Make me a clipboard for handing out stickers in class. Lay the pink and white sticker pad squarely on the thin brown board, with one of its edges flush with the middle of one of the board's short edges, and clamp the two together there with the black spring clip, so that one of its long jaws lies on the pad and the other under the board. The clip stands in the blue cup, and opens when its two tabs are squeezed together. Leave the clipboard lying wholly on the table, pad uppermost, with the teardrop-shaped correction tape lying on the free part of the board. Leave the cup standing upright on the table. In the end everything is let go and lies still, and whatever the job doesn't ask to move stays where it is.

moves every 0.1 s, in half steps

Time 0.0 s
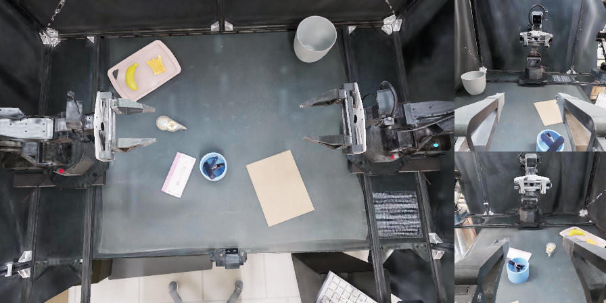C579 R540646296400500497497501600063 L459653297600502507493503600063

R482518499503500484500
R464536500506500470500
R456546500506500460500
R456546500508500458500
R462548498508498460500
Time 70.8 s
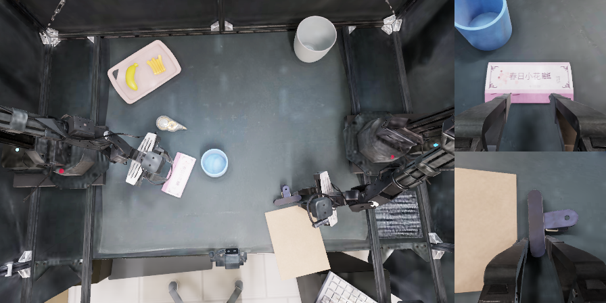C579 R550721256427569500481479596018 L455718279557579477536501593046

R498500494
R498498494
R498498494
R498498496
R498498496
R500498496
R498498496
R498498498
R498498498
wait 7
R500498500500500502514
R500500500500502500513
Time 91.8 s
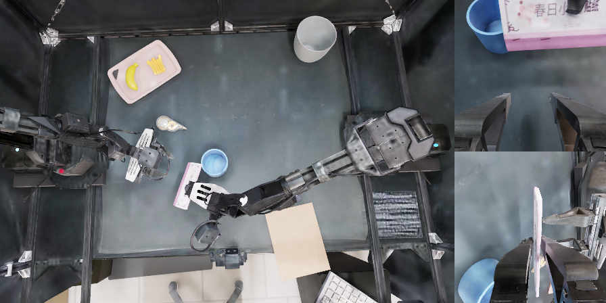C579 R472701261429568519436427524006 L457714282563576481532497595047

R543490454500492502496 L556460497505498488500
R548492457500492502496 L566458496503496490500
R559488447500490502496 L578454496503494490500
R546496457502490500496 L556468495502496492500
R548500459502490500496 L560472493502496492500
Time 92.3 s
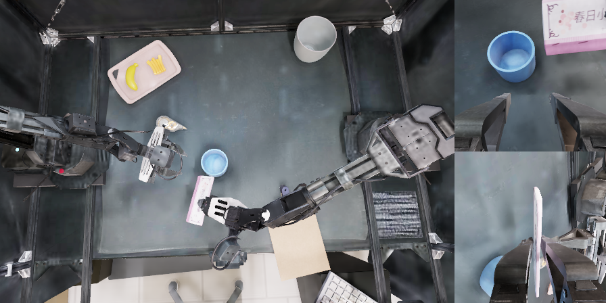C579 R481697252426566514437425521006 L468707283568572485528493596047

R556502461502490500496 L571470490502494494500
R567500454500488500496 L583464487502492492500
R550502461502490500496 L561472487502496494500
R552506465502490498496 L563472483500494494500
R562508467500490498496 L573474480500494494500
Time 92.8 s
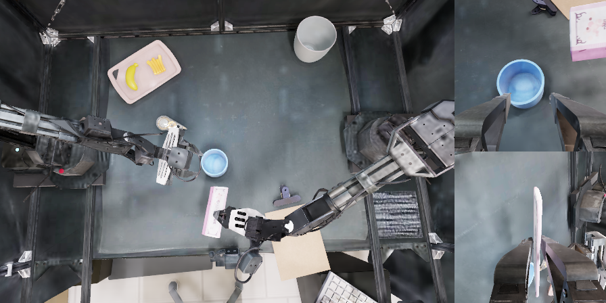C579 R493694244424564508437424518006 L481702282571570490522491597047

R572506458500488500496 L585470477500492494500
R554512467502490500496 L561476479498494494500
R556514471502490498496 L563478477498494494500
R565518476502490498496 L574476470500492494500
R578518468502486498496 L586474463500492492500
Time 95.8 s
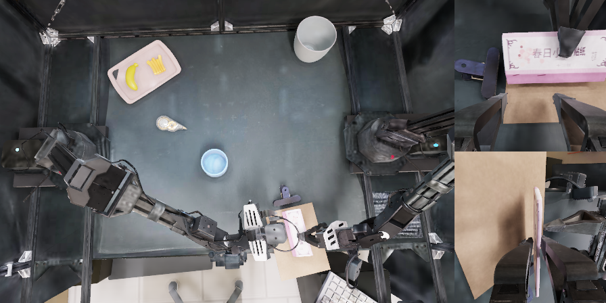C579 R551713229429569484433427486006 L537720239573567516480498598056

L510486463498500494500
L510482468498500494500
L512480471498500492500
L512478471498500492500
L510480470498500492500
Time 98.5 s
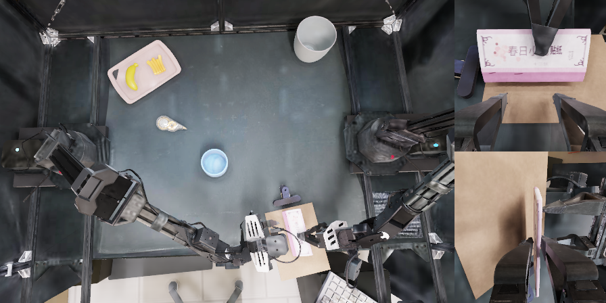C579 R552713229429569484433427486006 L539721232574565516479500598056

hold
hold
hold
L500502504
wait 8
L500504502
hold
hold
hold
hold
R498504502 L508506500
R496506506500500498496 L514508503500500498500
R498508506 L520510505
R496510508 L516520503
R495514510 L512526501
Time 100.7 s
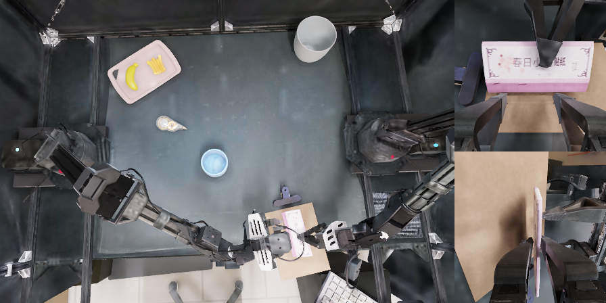C579 R551714228429569483433427485006 L542719233575564516478501598056

R497516510 L506530500
R497516510 L502534498
R499516510 L502534498
R497512510 L502526496
R497508510 L502524498
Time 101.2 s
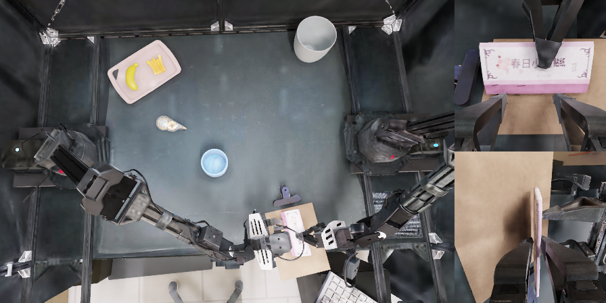C579 R551716229429569483433427485006 L542722233575564516479500598056

R497506510 L500522500
R500504508 L500520498
R497504510 L500520500
R500504506 L500518500
R500504504 L500516500
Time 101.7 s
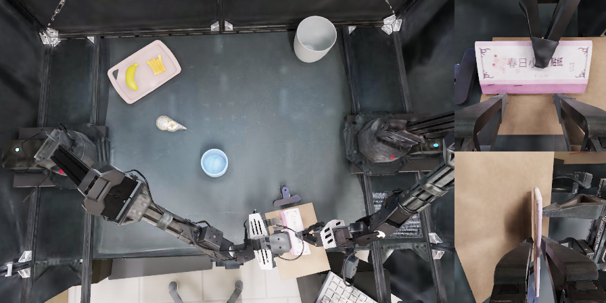C579 R551716229430569483433428485006 L542723233575564516479500598056

R502502502 L500512498
R500500502 L500510500
L498508500
L498508500
L496508502
L496512502
L496510502
L498508502
L498508502
L498508502
L498506502
L496506500
L498506502
L498506502
L496508500
L498506502
L496508500
L498506502
L496508502
L498506502
L498506502
L496510502
L496508502
R500502500498500500514 L498508502
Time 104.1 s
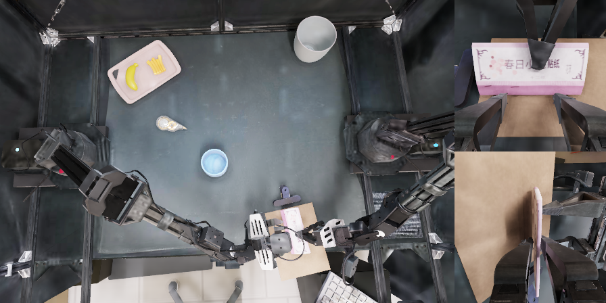C579 R551717230430569484432428485007 L543723233575564516479500598056

R500500498498498500507 L498506502
L498508504
L498506500
L498508502
L498508502
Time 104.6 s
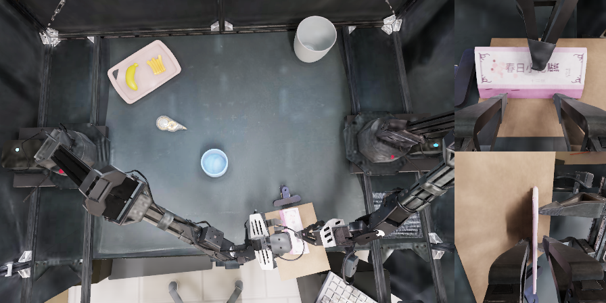C579 R551717230430569483432428485012 L543723233575564516479500598056

L498506502
R500500500500502500510 L498506502
R500500500500502500510 L498506502
R500500500500500500506 L498506502
L498506502
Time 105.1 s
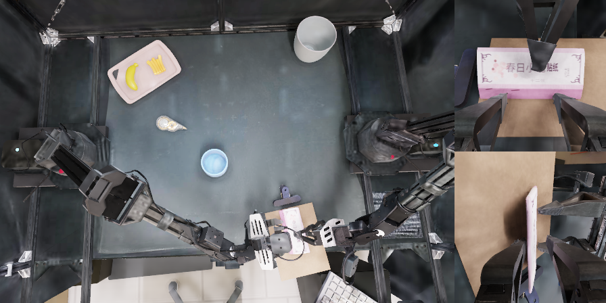C579 R551717230430569483432428486021 L543723233575564516479500598056

L496508500
L498506500
R500506498503500488500 L498506502
R500512498505500474500 L496510502
R502514494504502468500 L496508502
R506516494500504468500 L496508502
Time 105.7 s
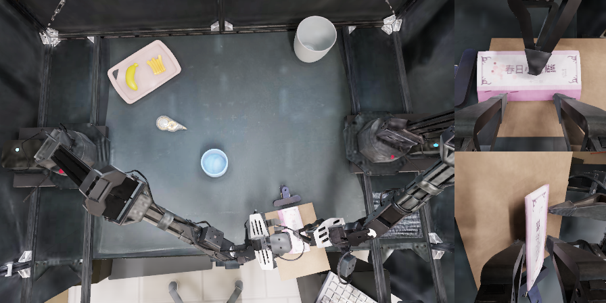C579 R552720231441579487423439480022 L543723233575564516479501598056

R518510495497504476500 L498506502
R524504495497504484500 L498506502
R530494498498502492500 L498506502
R534490498 L498506502
R528492498 L498506502
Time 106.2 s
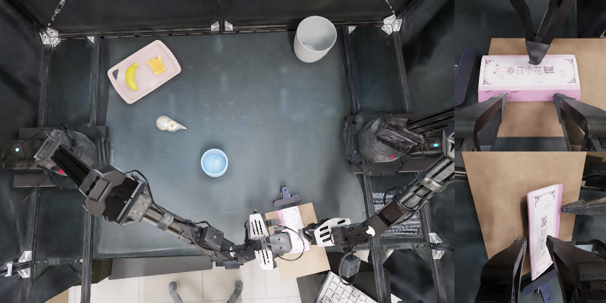C579 R556720232448584488417446483022 L543723233575564516479501598056

R522474499 L496508502
R516452499 L498506502
R512462499 L498506502
R508482496 L496508502
R505494490 L498506502
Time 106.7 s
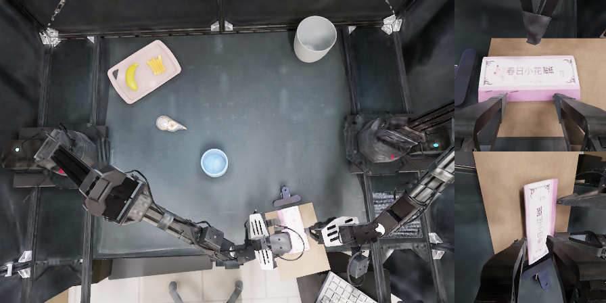C579 R559714233448585488417447483022 L543723233575564516479501598056

R503498490 L498506502
R503498490 L496506500
R501498490 L498506502
R500498492 L496508502
R500498496 L498506502
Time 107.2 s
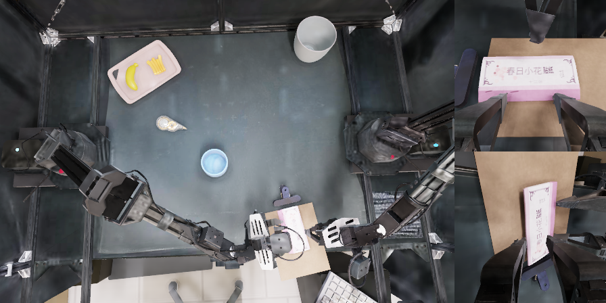C579 R559714232448585488417447482022 L543723233575564516479501598056

L498506502
L498506502
L498506502
L496506500
L496506500
L496508500
L498506502
R483490487498516502500 L498502502
R467480474494532502500 L500490502
R460476466494542502500 L484472497
R460482466494546502500 L472456496
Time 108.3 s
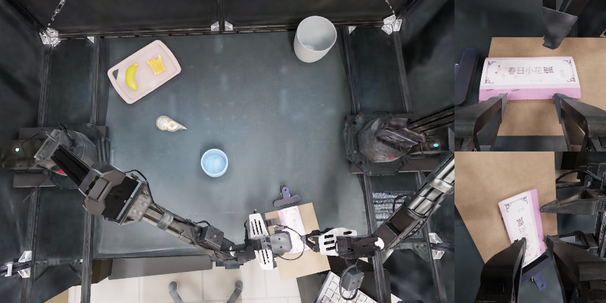C579 R555710228446584492416446496022 L542723233575565516478501598056

R464486466496546500500 L476436505488488497495
R468488464496544500500 L487422515474480493495
R472490464496544498500 L497412518465474488492
R476492465496544498500 L503414524463472486494
R482494465496544498500 L506426536465470488492
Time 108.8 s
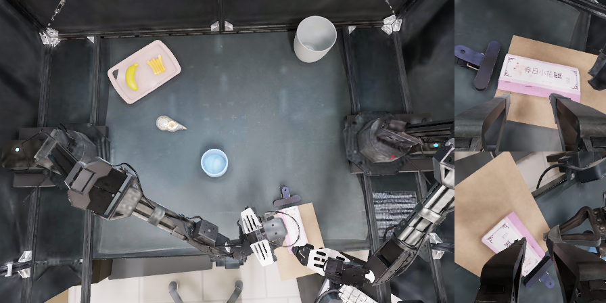C579 R547708219447585510420447530022 L538716237572567517461519590046

R484498465496546498500 L506430538464470490494
R488498465498546496500 L506434538464470490492
R492500465498544496500 L502438534464470490494
R498502466498544496500 L502442532464472490492
R502504466498544496500 L502444532464472490494
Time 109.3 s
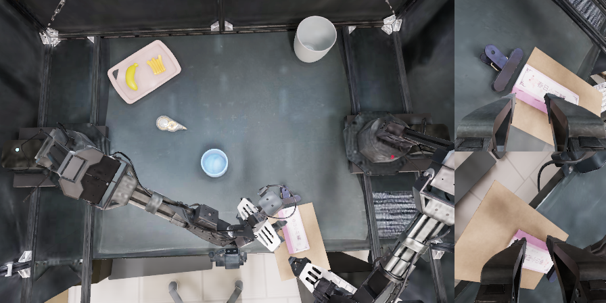C579 R544709212457587525434451556022 L538712245570570517442541570033

R506506464500544494500 L500448532464470490492
R510508464500544494500 L500450532466470490494
R514508465500544492500 L500452534466470490492
R516510465502544492500 L500454534466470490494
R520508465502544492500 L500460534468470492492
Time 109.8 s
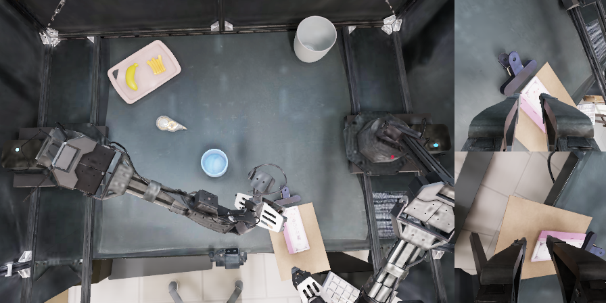C579 R547713204474589538453454575022 L537710252568572516429558540020

R524510467504544492500 L500460534468470492494
R528512469507544490500 L498464534468468492492
R530514472509542488500 L496468534468468492494
R533516476509538488500 L496472530472472494494
R529512482508532492500 L499474526476476495500
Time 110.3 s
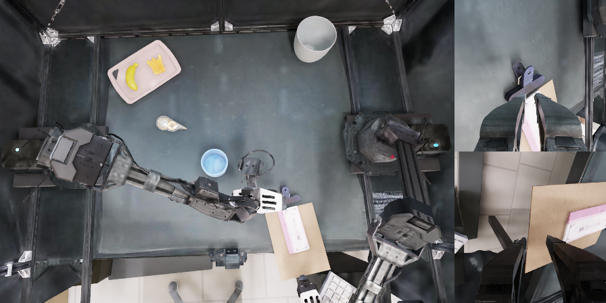C579 R553719198495587549474452584022 L536711258564575516423564507008

R523512485508526492500 L499474522480480495500
R515502491504516496500 L501470514486488493500
R506492496502508500500 L501474512488490493494
R500488498 L501476512490490495494
R498488498 L499478512490490495500
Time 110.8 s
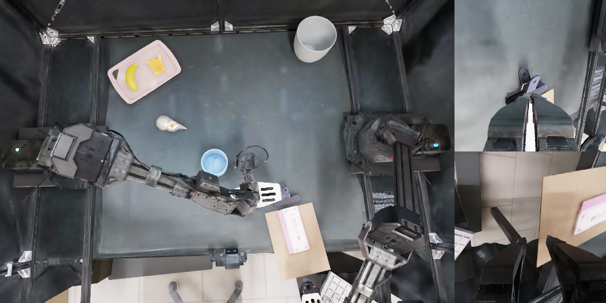C579 R556721197503586551480450584022 L536712261562577515424564492000

R498488498 L499482510490490495500
R498488498 L499484512490490495500
R496488500 L501482512492490496500
R498490498 L499484510494492498500
R498492500 L502482504
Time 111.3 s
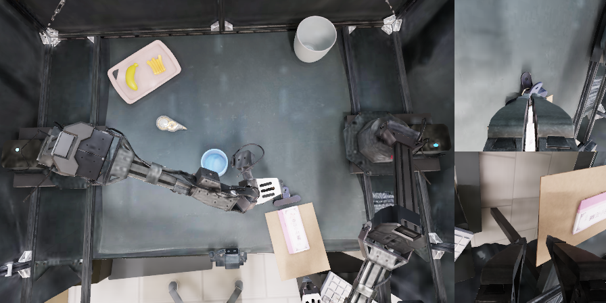C579 R556721197502586552481450584022 L535713262562577515425564482000

R500494498 L502480502
R500494498 L502480502
R500494498 L502480502
R498494498 L504480504
R500496500 L502480502
R500494500 L502482502
R498494498 L502486500
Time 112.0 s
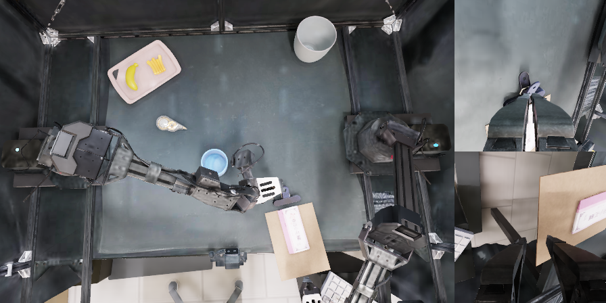C579 R556720197502586552481450584022 L536712263562577515425564482000

L500492502
L500494500
hold
hold
hold
R502506506 L526506505
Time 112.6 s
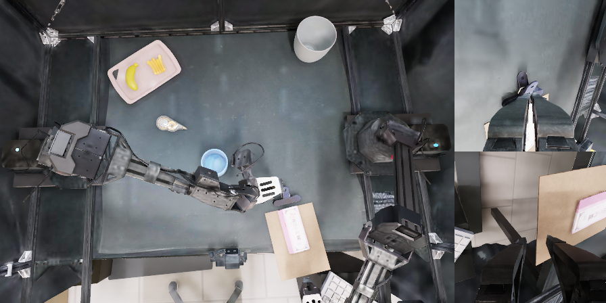C579 R556720197502586551481450584022 L536711263563576515426564482000

R503512510 L547516513
R503514512502502500500 L543524512
R503518514 L527530512
R503520518 L518526501
R503524518 L510530495
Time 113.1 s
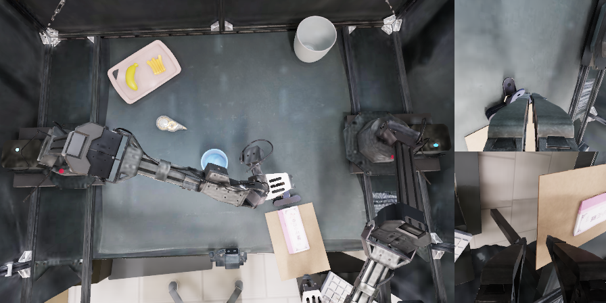C579 R556722198502586552482450584022 L542712265563576515426565481000

R501522518 L506528498
R499522514 L504530496
R499518510 L504532496
R500516508 L504536498
R500518508 L502540500
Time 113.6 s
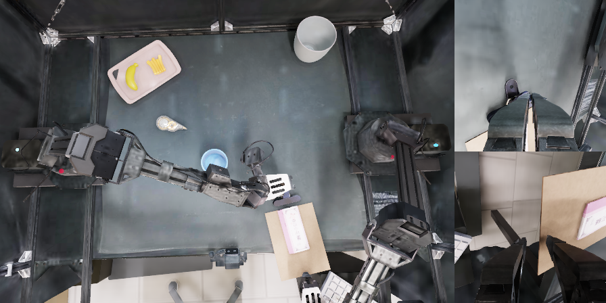C579 R557725199501586551481450585022 L543714265563576515426565482000

R502516508 L500542498
R501516510 L498544502
R499514512 L498542502
R499514512 L496544502
R501514510 L496548502
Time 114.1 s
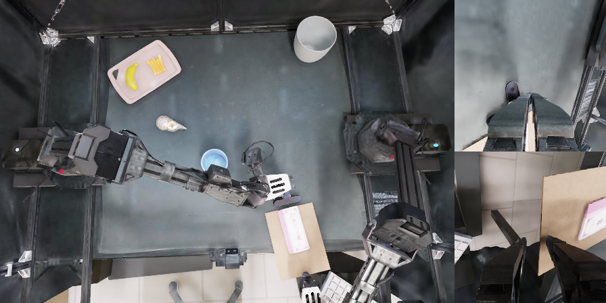C579 R557725199501586551481450585022 L544716265565575515427566482000

R502512506 L492552502502500506500
R502510506 L492546500502500506500
R500510506 L492542496500500506500
R500506504 L490540493500500508500
R498506504 L492536494500500506500
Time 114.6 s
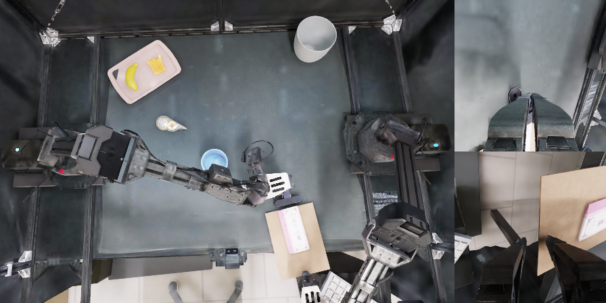C579 R557726200502586551482450585022 L544718266564575515428566481000

R500506502 L492536494502502506500
R500504502 L492536494502502506500
L494524496
L496514494
L498506494
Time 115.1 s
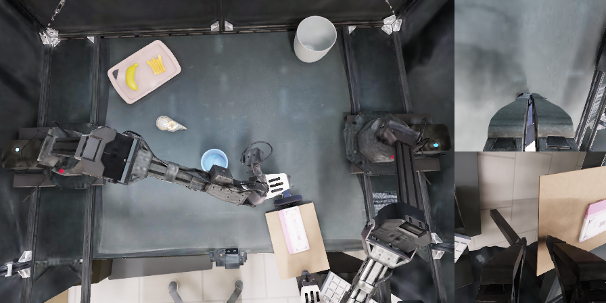C579 R557727200502586552482449584022 L543722266563576516426565481000

L498502494
L498502494
L498502494
L498502496
L500500496
L498500496
L498502496
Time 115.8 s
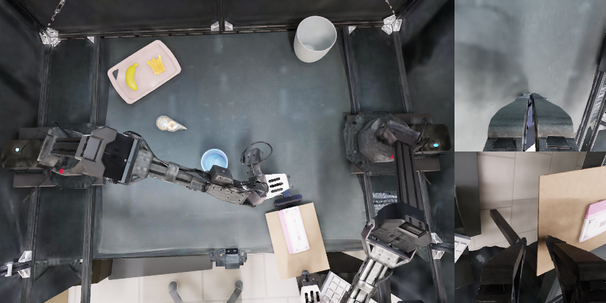C579 R557727200502585552482449584022 L543723266562577516426564482000

L498500496
hold
hold
hold
hold
R498500506
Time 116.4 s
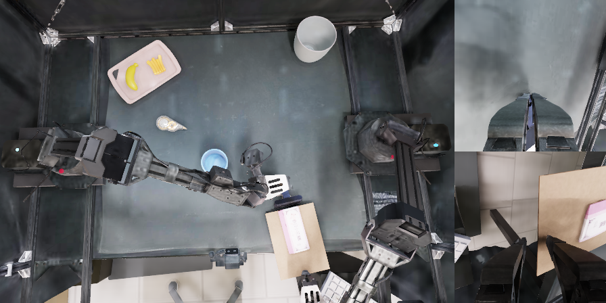C579 R557727200502585552482449584022 L543723266562577516426564482000

R495500512
R498498508
R494490502
R494484500
R494484498
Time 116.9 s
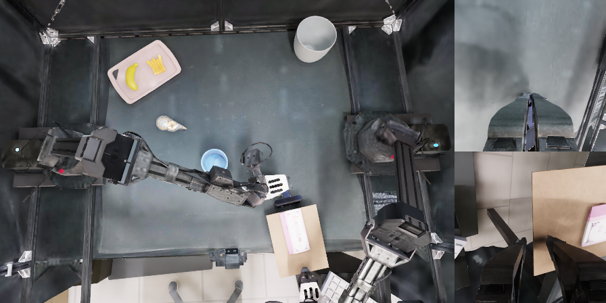C579 R557729202503585553481448583022 L543723266562577516426564482000

R494484496
R492484496
R494482496
R496486496
R496492498
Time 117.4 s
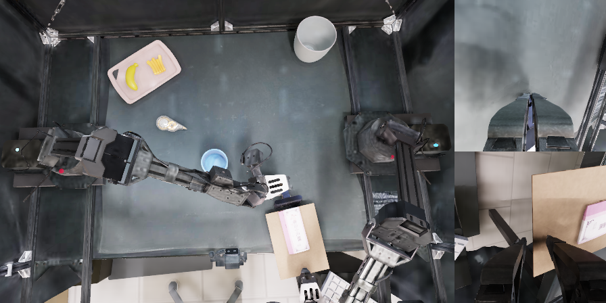C579 R557727202502585552482449584022 L543723266562577516426564482000

hold
L502496502
hold
hold
R500500504
R498500508
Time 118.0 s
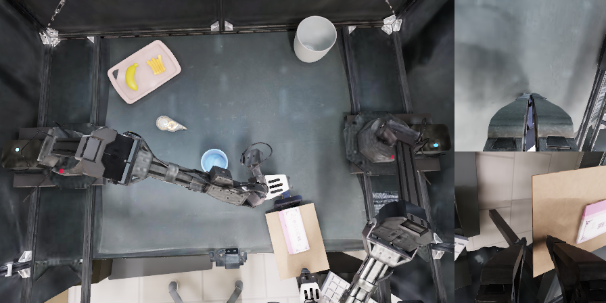C579 R557727202502585552482449584022 L543723266562577516426564482000

R497500514
R497500516
R497500510
R500500506
hold
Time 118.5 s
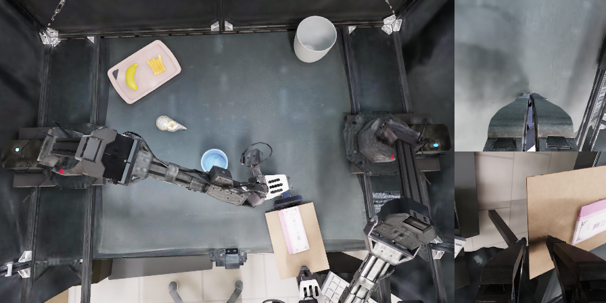C579 R556726203502586552482450584022 L543723266562577516426564482000

R500504504
hold
R500504504
R500502502
R500502502
hold
hold
hold
hold
hold
hold
hold
hold
hold
hold
hold
hold
hold
hold
R500502500
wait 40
R500500504
R497498510
R497498516
R497492518
R495484518
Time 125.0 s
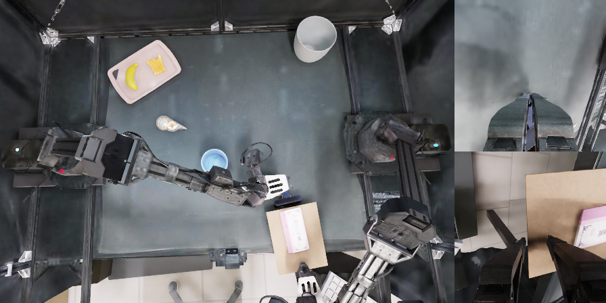C579 R556728206502585552482449584023 L543723266562577516426564482000

R497482516
R497482518
R495484520
R497486518
R497488512
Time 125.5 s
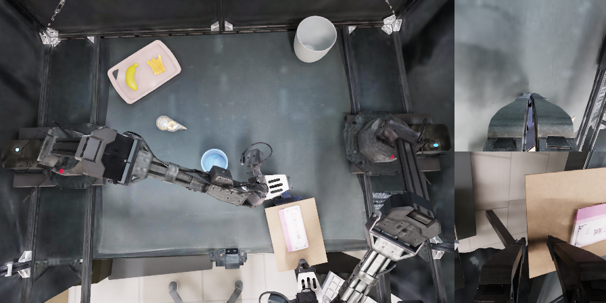C579 R555727208502586552481449584023 L543723266562577516426564482000

R495488510
R496488508
R498488508
R498490508
R498490502
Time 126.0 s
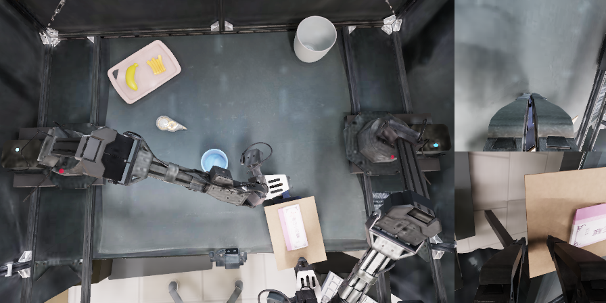C579 R554727209502585552482449584023 L543723266562577516426564482000

R500490500
R502494496
R504496496
R504498496
R502496496
hold
R502498496
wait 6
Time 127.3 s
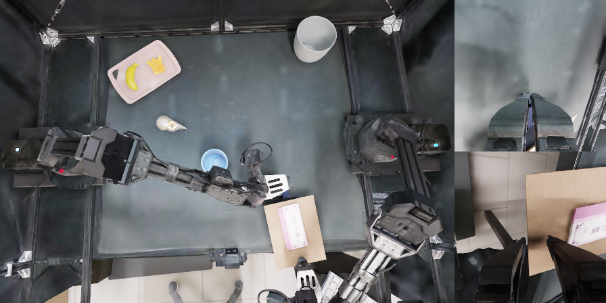C579 R554725210502585552482449584023 L543723266562577516426564482000

hold
hold
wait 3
R498500506
R497500510
R497502514
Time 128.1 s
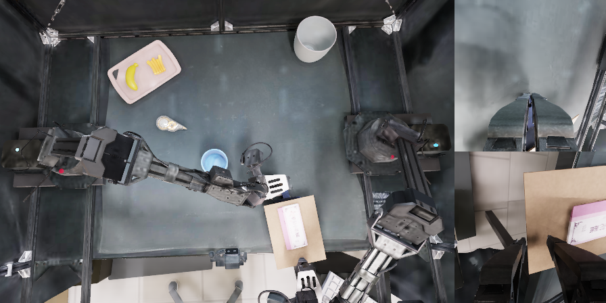C579 R554725209502586551482450585023 L543723266562577516426564482000

R497506520
R495506522
R495506522
R495506526
R493506526
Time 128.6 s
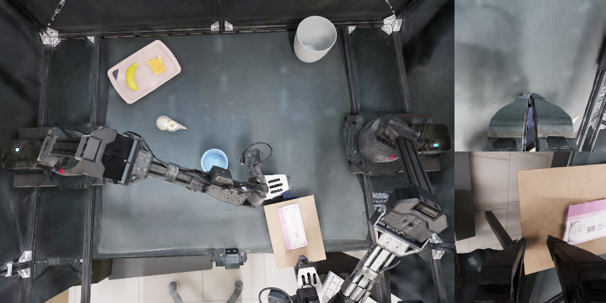C579 R554724211501586551481450585023 L543723266562577516426564482000

R493508524
R493508520
R495510516
R497512516
R497510514
